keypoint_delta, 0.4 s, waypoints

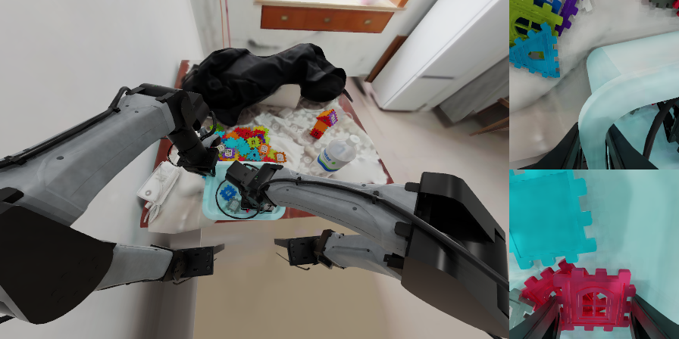R 21 533 106, -6 100 1, 100 6 -6, 53. L -129 432 184, 16 98 -15, 97 -18 -13, 20. Camera 552, 3 91 42, 100 -4 0

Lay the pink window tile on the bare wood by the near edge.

R491438506510503495501499499 L500498501493502503502500503
